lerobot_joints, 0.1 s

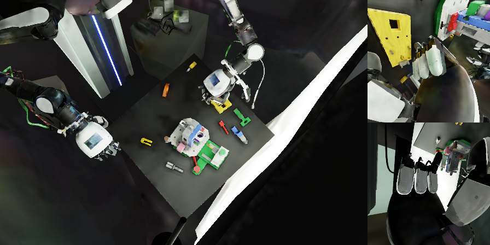R joints -5 -11 29 -39 -28 -4, 333 -268 177, 8 69 -72, -98 20 8, 54, tips 35 114 71, 39 35 78, 22 74 5, 36 74 -9, 47 74 -25. L joints 28 -77 109 100 -80 19, 467 146 33, -26 4 -97, -13 -99 0, 76, tips 42 -124 77, 40 -22 82, 28 -73 16, 41 -70 3, 56 -67 -11. Camera 691 -271 1244, -19 19 -96, 70 71 0
{"right_j1.pos": -5.0, "right_j2.pos": -10.9, "right_j3.pos": 29.4, "right_j4.pos": -39.4, "right_j5.pos": -28.2, "right_j6.pos": -4.4, "right_grip.pos": 57, "right_thumb_x.pos": 34.6, "right_thumb_y.pos": 114.2, "right_thumb_z.pos": 71.3, "right_index_x.pos": 39.0, "right_index_y.pos": 35.3, "right_index_z.pos": 77.6, "right_middle_x.pos": 21.7, "right_middle_y.pos": 74.2, "right_middle_z.pos": 4.8, "right_ring_x.pos": 36.2, "right_ring_y.pos": 73.7, "right_ring_z.pos": -9.3, "right_little_x.pos": 47.1, "right_little_y.pos": 74.0, "right_little_z.pos": -25.0, "left_j1.pos": 28.2, "left_j2.pos": -77.3, "left_j3.pos": 109.0, "left_j4.pos": 100.2, "left_j5.pos": -80.1, "left_j6.pos": 18.8, "left_grip.pos": 80, "left_thumb_x.pos": 41.7, "left_thumb_y.pos": -123.9, "left_thumb_z.pos": 77.2, "left_index_x.pos": 40.1, "left_index_y.pos": -22.1, "left_index_z.pos": 81.7, "left_middle_x.pos": 27.9, "left_middle_y.pos": -72.7, "left_middle_z.pos": 16.4, "left_ring_x.pos": 41.3, "left_ring_y.pos": -70.2, "left_ring_z.pos": 2.7, "left_little_x.pos": 55.8, "left_little_y.pos": -67.4, "left_little_z.pos": -11.5}

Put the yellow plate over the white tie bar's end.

{"right_j1.pos": -5.0, "right_j2.pos": -10.9, "right_j3.pos": 29.4, "right_j4.pos": -39.4, "right_j5.pos": -28.2, "right_j6.pos": -4.4, "right_grip.pos": 64, "right_thumb_x.pos": 34.7, "right_thumb_y.pos": 113.7, "right_thumb_z.pos": 71.2, "right_index_x.pos": 39.0, "right_index_y.pos": 35.5, "right_index_z.pos": 77.6, "right_middle_x.pos": 21.7, "right_middle_y.pos": 74.2, "right_middle_z.pos": 4.8, "right_ring_x.pos": 36.2, "right_ring_y.pos": 73.7, "right_ring_z.pos": -9.3, "right_little_x.pos": 47.1, "right_little_y.pos": 74.0, "right_little_z.pos": -25.0, "left_j1.pos": 29.4, "left_j2.pos": -77.7, "left_j3.pos": 109.2, "left_j4.pos": 99.2, "left_j5.pos": -79.7, "left_j6.pos": 20.1, "left_grip.pos": 86, "left_thumb_x.pos": 41.8, "left_thumb_y.pos": -123.0, "left_thumb_z.pos": 77.2, "left_index_x.pos": 40.2, "left_index_y.pos": -22.9, "left_index_z.pos": 81.6, "left_middle_x.pos": 27.9, "left_middle_y.pos": -72.7, "left_middle_z.pos": 16.4, "left_ring_x.pos": 41.3, "left_ring_y.pos": -70.2, "left_ring_z.pos": 2.7, "left_little_x.pos": 55.8, "left_little_y.pos": -67.4, "left_little_z.pos": -11.4}
